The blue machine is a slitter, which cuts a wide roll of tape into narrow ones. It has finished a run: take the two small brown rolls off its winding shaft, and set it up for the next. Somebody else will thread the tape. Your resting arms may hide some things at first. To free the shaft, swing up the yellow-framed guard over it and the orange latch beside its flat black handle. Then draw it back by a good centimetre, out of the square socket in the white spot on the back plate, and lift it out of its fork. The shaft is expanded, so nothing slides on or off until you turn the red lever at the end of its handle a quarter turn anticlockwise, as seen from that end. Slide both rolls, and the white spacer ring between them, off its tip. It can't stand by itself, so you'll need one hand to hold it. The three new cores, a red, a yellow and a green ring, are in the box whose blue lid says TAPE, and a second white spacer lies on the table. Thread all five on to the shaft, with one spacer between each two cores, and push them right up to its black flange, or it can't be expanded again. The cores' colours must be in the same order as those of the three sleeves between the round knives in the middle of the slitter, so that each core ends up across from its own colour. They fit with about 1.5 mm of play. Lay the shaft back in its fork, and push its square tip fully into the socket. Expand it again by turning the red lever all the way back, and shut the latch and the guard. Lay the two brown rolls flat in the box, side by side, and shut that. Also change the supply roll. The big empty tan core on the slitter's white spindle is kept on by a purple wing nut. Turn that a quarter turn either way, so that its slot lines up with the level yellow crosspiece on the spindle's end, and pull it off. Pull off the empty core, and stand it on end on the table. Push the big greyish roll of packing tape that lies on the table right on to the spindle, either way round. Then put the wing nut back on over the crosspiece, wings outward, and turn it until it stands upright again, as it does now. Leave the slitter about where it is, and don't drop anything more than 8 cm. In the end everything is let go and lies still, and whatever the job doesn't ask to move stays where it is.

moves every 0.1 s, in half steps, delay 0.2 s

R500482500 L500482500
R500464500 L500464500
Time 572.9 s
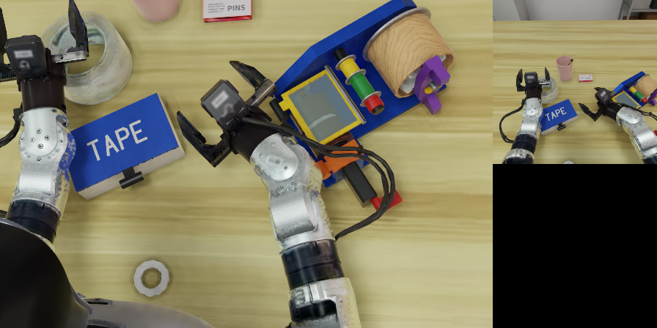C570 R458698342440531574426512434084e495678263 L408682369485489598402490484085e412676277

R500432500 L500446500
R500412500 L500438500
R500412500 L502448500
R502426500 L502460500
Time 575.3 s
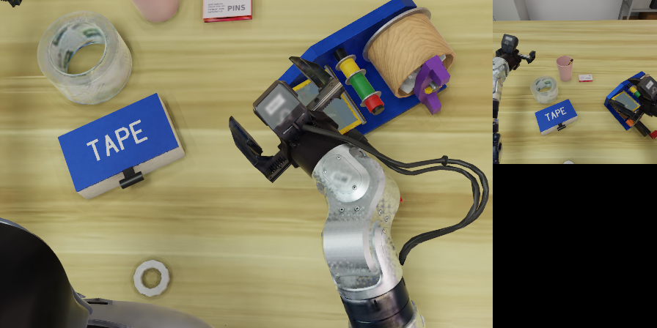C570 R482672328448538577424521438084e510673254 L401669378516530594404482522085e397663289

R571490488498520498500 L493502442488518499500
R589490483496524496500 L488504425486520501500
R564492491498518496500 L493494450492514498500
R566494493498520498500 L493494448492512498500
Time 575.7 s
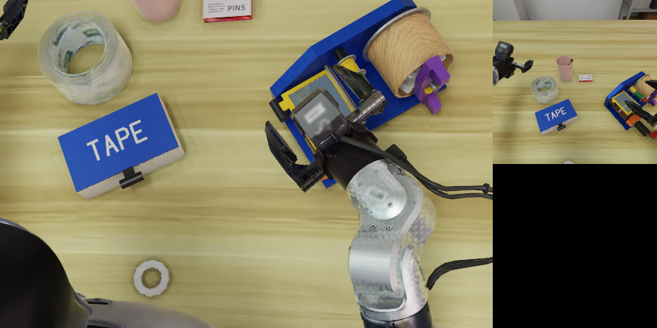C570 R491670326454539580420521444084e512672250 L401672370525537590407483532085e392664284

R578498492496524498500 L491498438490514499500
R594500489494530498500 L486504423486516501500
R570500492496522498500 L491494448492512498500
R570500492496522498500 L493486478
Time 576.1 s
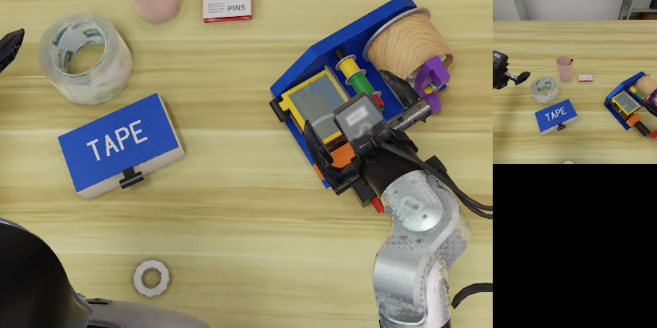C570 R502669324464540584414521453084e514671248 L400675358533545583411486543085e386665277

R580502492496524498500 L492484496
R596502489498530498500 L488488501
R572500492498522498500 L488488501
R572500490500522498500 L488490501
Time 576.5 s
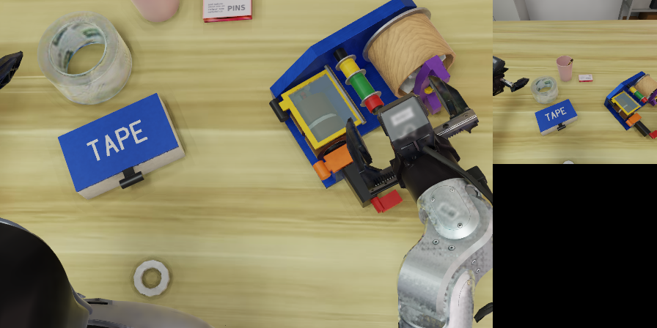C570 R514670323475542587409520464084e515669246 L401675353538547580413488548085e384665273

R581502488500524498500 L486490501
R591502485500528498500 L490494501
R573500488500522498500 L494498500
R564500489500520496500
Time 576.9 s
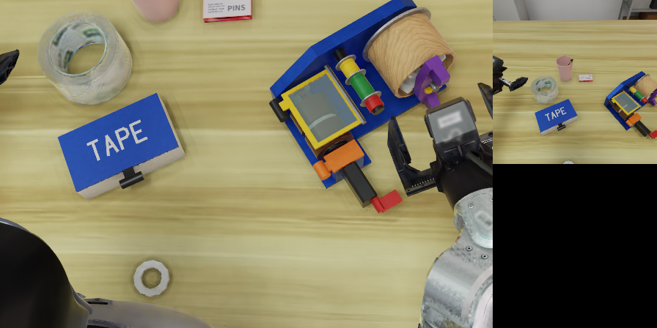C570 R525670322485542589405519475084e516669245 L400674353537547580413488547085e384664273

R557500487500518496500
R555500487500518496500
R551498487500516496500
R544498490500514496500
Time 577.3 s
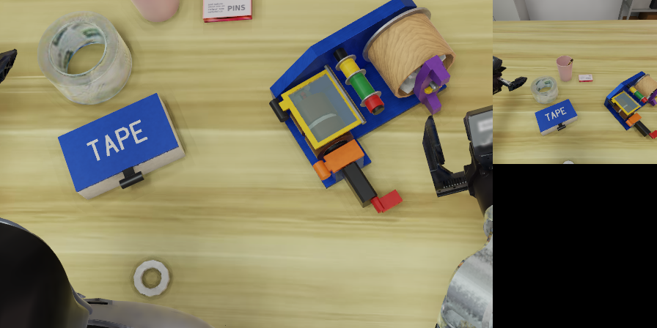C570 R534671321493542590403519484084e516668245 L400674353537546581412488547085e384664273

R538498490500512496500
R536498492500510496500
R534496492500510496500
R534496492500510496500
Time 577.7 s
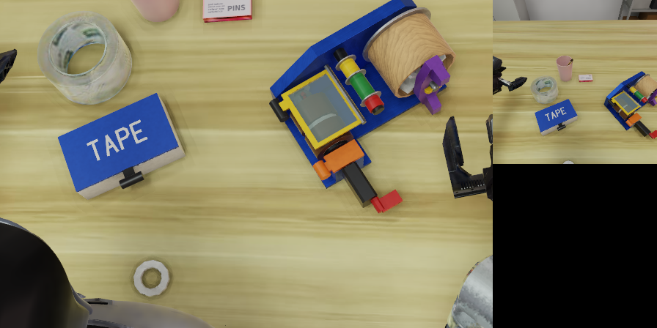C570 R539671320498542591402519490084e516668245 L400674353537546581412488547085e384664273

R532496492500510496500
R526494493500508494500
R520494495500506494500
R516494495500504494500
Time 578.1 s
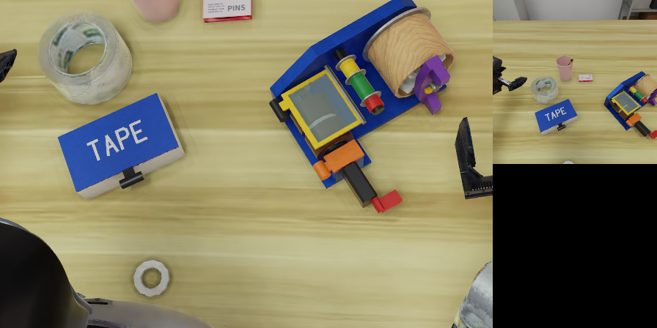C570 R542672319502542591402518493084e517667245 L400674353537546581412488547085e384664273

R516494495
R514494495
R514496495
R510496495
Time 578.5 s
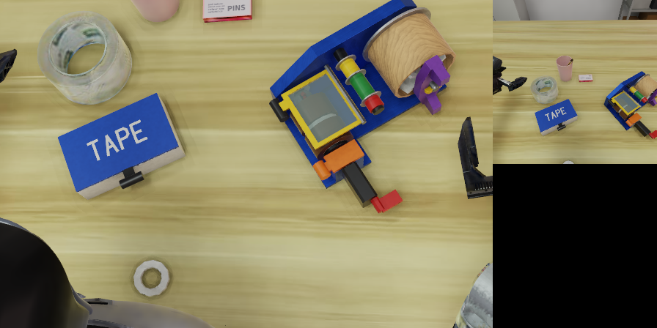C570 R543671320502542591402520493084e517667245 L400674353537546581412488547085e384664273

R508498496
R504500498
hold
hold
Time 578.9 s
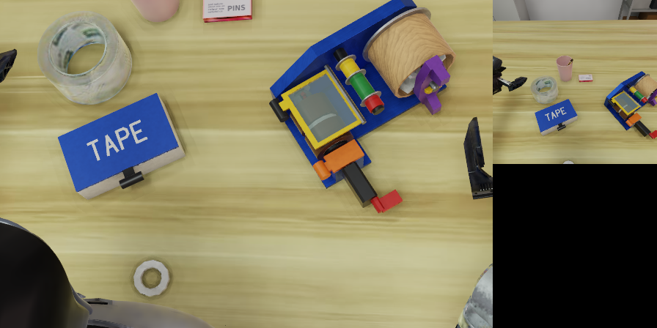C570 R544671319504542591402521495084e517667244 L400674353537546581412488547085e384664273

hold
R494514494500496506460
R488528491499492512460
R473548483499486520460
R465560480499482526460
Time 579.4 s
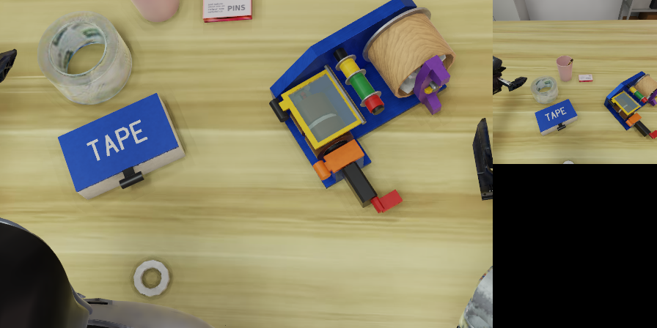C570 R544672318503543590402520494060e517667244 L400674353537546581412488547085e384664273

R469546486499486520462
R467546486499484520478
R461554480499482524500
R463558478499484524500
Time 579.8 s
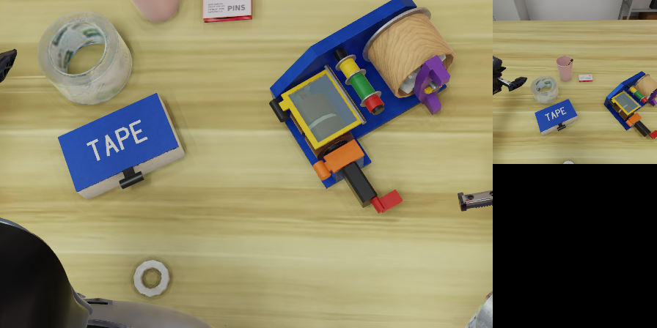C570 R540681315492544589401508487001e514669241 L400674353537546581412488547085e384664273

R459556480499484524500
R457560478499482526500
R457558478499484526500
R455558476499484524500
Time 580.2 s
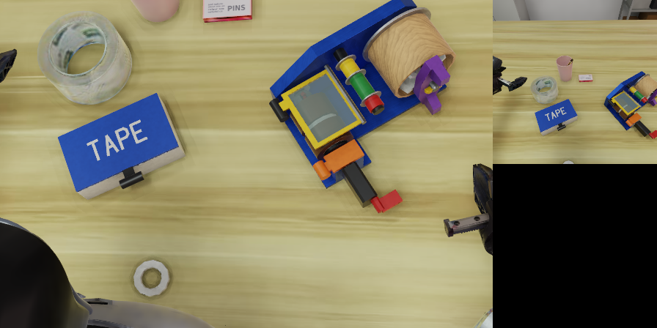C570 R534691311478543587403495478000e511671239 L400674353537546581412488547085e384664273

R453554476499484524500
R457550478499486522500
R465536486501490518500
R470528492501492514500
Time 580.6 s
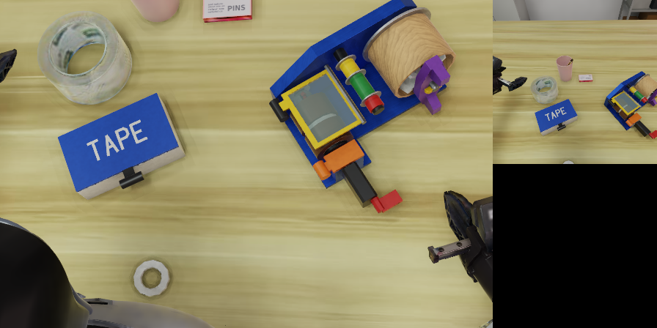C570 R527701306465541584406481470000e509672239 L400674353537546581412488547085e384664273

R472522493501492512500
R472520493501494512500
R474516495501494510500
R478514497501494510500e504498498
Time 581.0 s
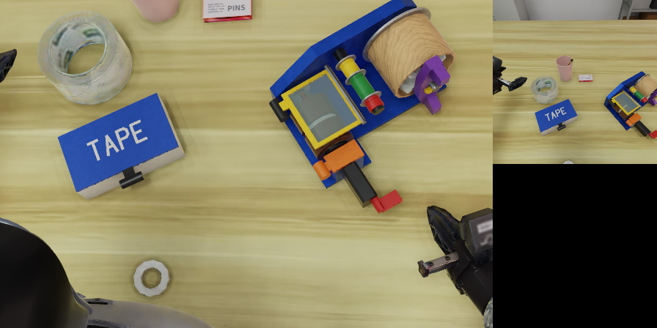C570 R523707304459539582409474467000e508673240 L400674353537546581412488547085e384664273

R480512499500494508500e506496498
R480510499503496510500
R482512497502498508500
R484510495500498508500
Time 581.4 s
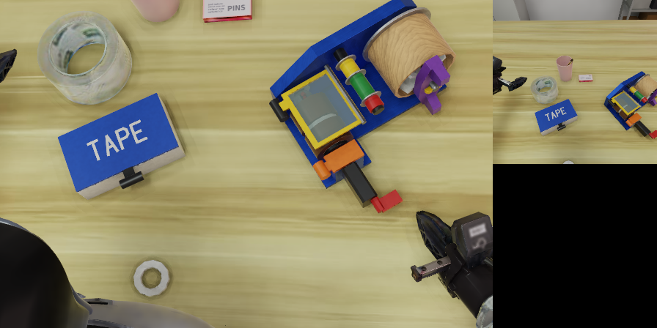C570 R520709303455538581411471464000e508673240 L400674353537546581412488547085e384664273

R486506499500498506500
R488500503
R492500502
R492498502
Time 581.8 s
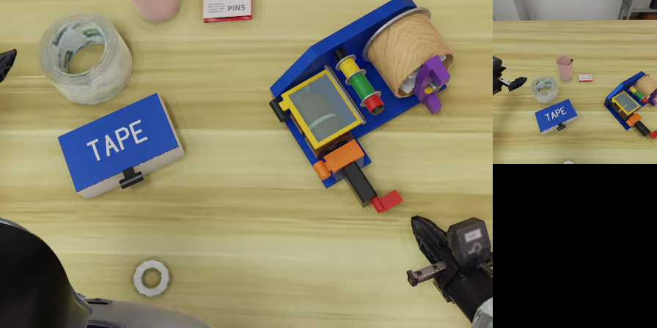C570 R519711302454537580412469464000e508673240 L400674353537546581412488547085e384664273

R492498502
R492498502
R494498502
R496498502
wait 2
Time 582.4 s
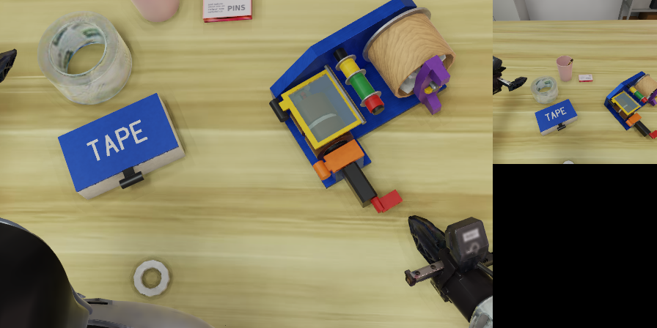C570 R518711303453537580413468464000e508673240 L400674353537546581412488547085e384664273

hold
R492502506
R485504515
R483506517
R483508517
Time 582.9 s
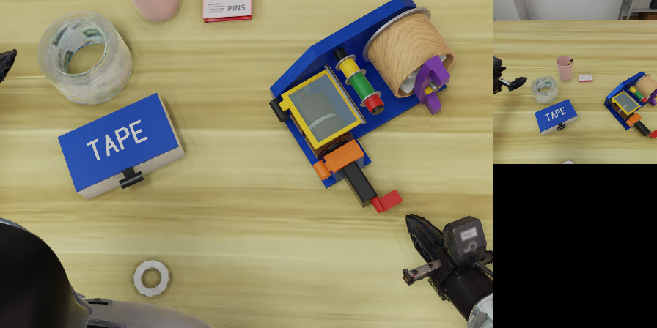C570 R517711303453536581413467463000e507674240 L400674353537546581412488547085e384664273

R485508515
R487508513
R490502509
R494498504
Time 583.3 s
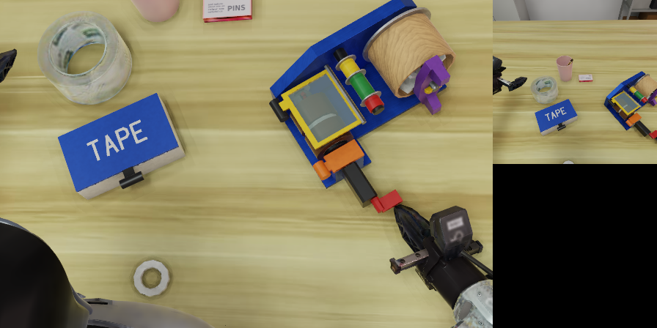C570 R514712306453535581413467463000e506675241 L400674353537546581412488547085e384664273

R500492504
R504490502498498500500
R506482502
R508476502500496498500
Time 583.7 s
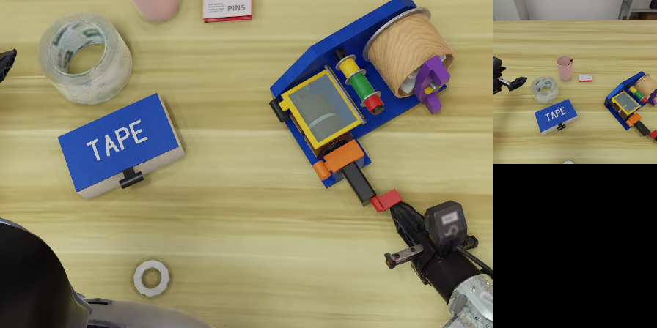C570 R513711308453536580413467463000e505675241 L400674353537546581412488547085e384664273

R502470502500496498500
R498466500500494498500
R490466499e509488478
R482468497504494500500e505490476
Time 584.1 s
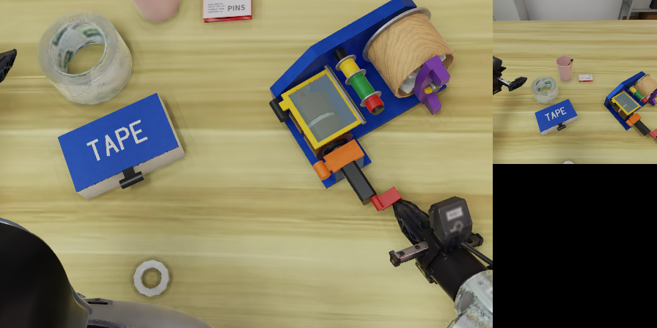C570 R514708307451538579414467463000e507674240 L400674353537546581412488547085e384664273

R478476497
R478482497
R478488497
R482492495500496500500
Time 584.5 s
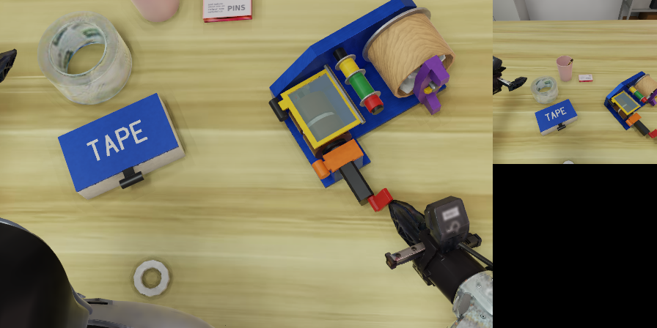C570 R512704306450538578414467461000e507672236 L400674353537546581412488547085e384664273

R488496497
R490498497
R494500498
R496498498
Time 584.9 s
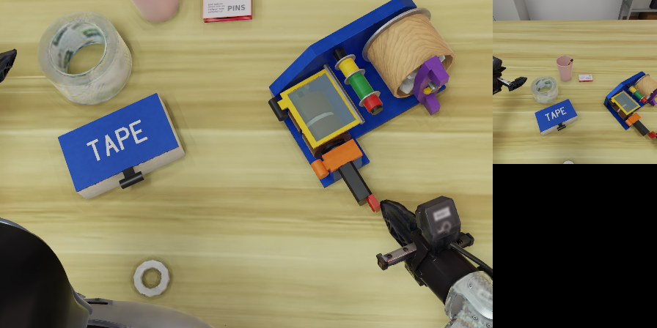C570 R510703305450538578414468460000e506672235 L400674353537546581412488547085e384664273

R496498498
R496500498
R496500498
hold
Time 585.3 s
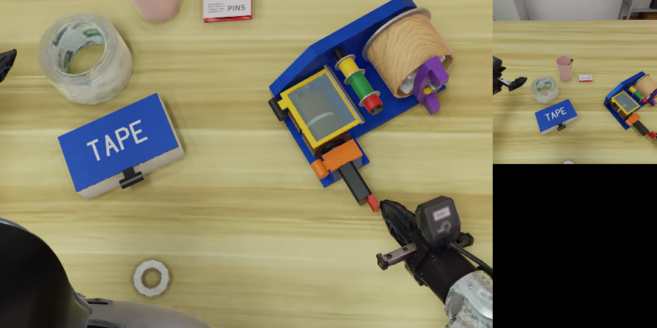C570 R510703305450538577414468460000e507672235 L400674353537546581412488547085e384664273

hold
hold
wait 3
R512498497 L507510488506504508460
R522494497 L517520477511506517460
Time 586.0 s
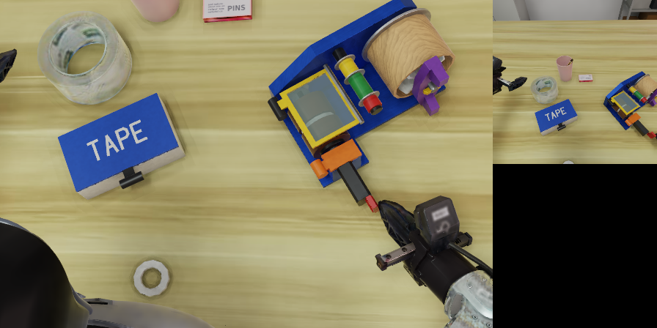C570 R510703305449538577415468459000e507672235 L400674353537546581412488547085e384665272

R538490494 L530526462519512527463
R552488495502506498500 L540530456526514533482
R542492500502508496500 L543530450528516537493
R528496503502508496500 L547526449530518537500
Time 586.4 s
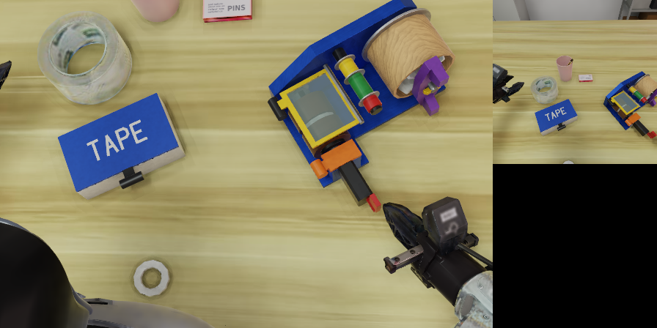C570 R512702304446537575416466457000e508671236 L402679348535546582416476549038e384667266

R516498503500506496500 L549526445528518537500
R514498503 L551528443528516537500
R514498503 L536514464519512523500
R514498503 L536514462519512523500
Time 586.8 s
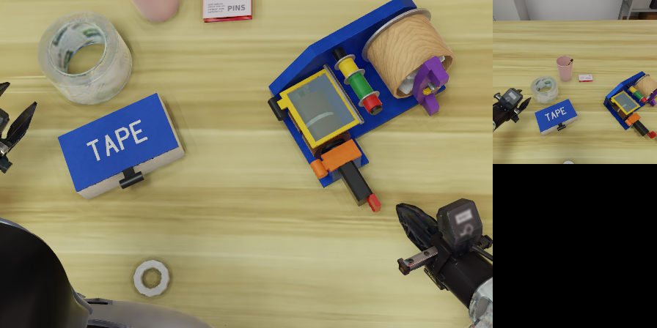C570 R514701304447537576416466458000e510671236 L408686338532541585428452550034e385670253

R512498503 L540524454519512527500
R508500502 L534522460515510523500
L538520460517512523500
L541526450519512527500
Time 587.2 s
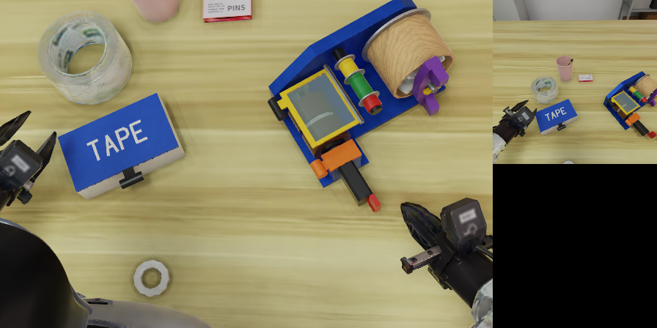C570 R516701304448538577415467459000e510670236 L414690331531537588440436548034e386669244

L536524458513510521500
Re508492496 L540526460515512523500
Re508492496 L542532456517512527500
R496500500 L536530460511510521500
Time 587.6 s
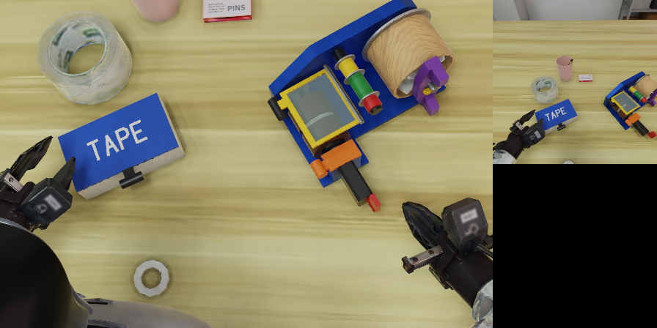C570 R516701304449538577414467460000e510670236 L419693324531532589454423544034e387668239

R496502498 L536530466511510519500
L535532472511510517500
L535536470509510520500
L529530474507508516500
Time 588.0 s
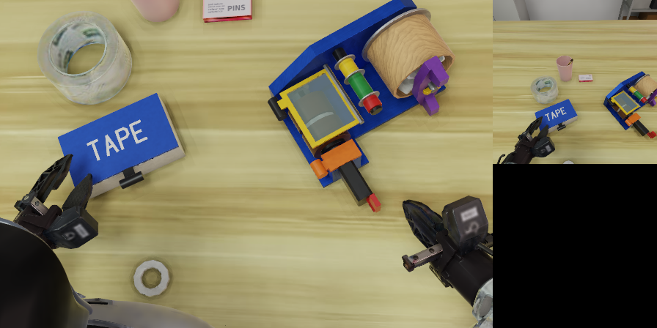C570 R516701305449538577415468460000e511670236 L424697319531528591468414538034e389668237

L527524481505506512500
L523522485505504510500
L523520487502504508500
L521518487502504506500
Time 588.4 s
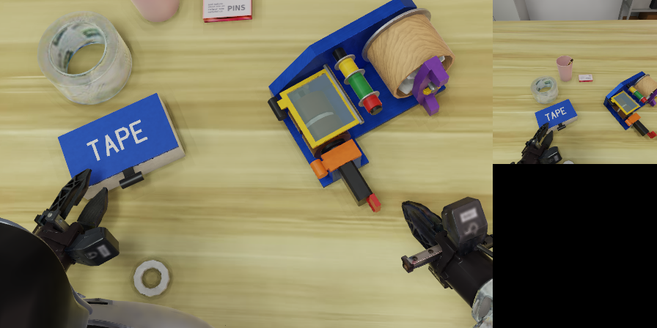C570 R516701304449538577415467460000e511669236 L427702317532527591478409535034e391669236

L521518487502504506500
L521518487502504506500
L521516489502504506500
L517512489
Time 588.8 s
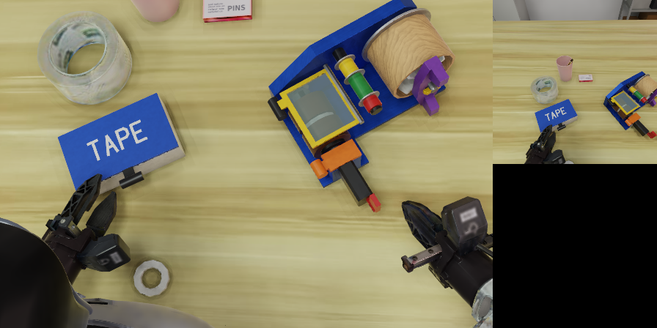C570 R516701304449538577415467459000e511669236 L429705316532526591483407533034e393670236

L513508489
L511504489
L512502491
L512502491
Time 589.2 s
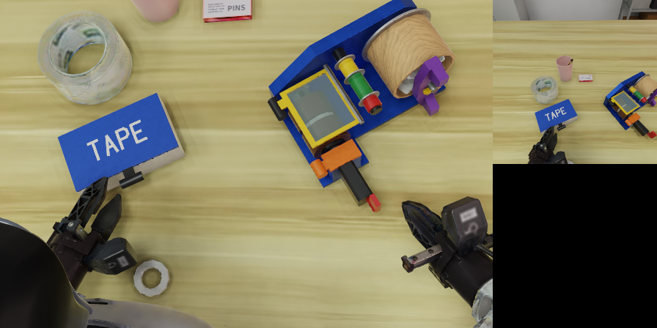C570 R516701304449538577415467459000e511669236 L430706315533526591487406531034e393671237

L512502491
L510500493
L506500496
hold
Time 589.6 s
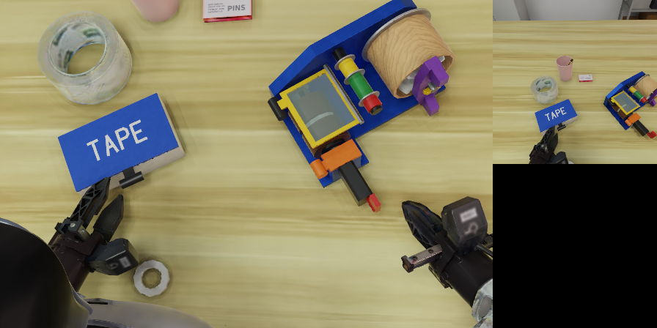C570 R516701304449538577415467459000e511669236 L431706315533526591486406532034e394671237

hold
hold
L503504510
L507506520
L507510522
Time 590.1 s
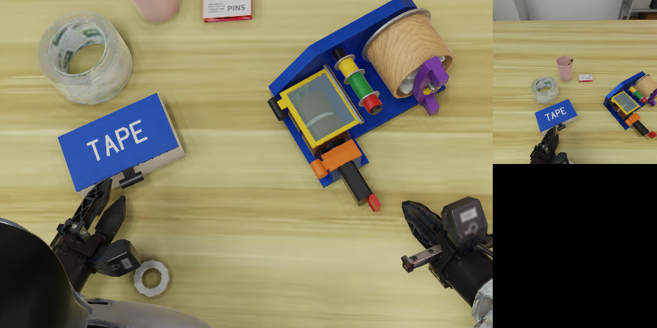C570 R516701304449538577415467459000e511669236 L432706315533526591486406532034e394672237

L507510522
L505510518
L505510516
L503508512
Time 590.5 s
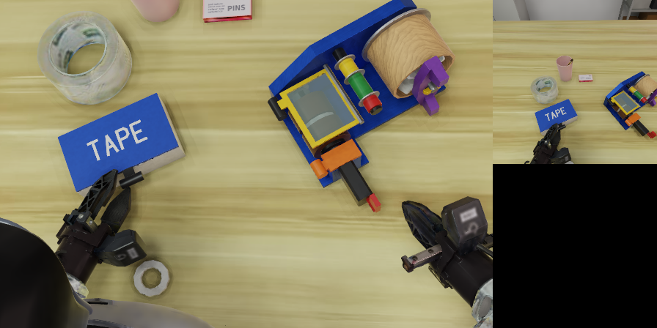C570 R516701304449538577415467459000e511669236 L433707318533525591486406531034e395673239

L503506512
L502502508
L502500506
L500492504
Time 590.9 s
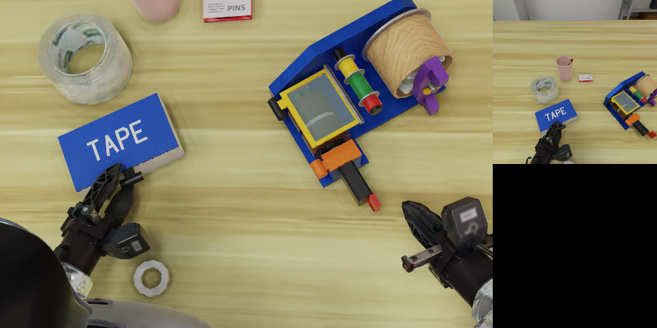C570 R516701304449538577415467459000e511669236 L434708320533526591486406532034e396674241

L500484506
L500472506498500496500
L498468504494500496500
L495452510494498494500
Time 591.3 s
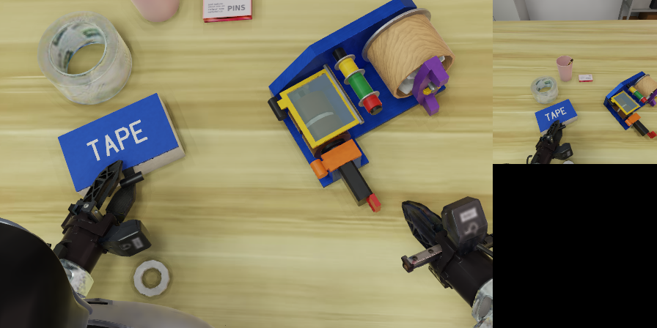C570 R516701304449538577415467459000e511669236 L435706321534526590486406532034e396674241

L491444514492498494500
L487436525490498495500
L484432531490498493500
L480432543488498493500
